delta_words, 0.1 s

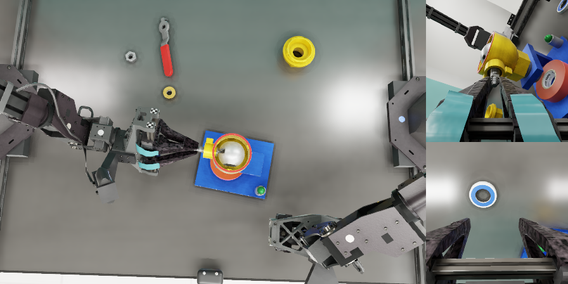R 181 739 -38, 1 100 3, -100 0 7, 61. L -30 676 109, 99 1 -15, -7 90 -42, 11. Camera 811, 1 98 18, 100 -1 0

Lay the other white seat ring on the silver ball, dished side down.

R right 11 down 12 near 5 tipaway 0 open 1 L right 0 tipaway 0 close 11
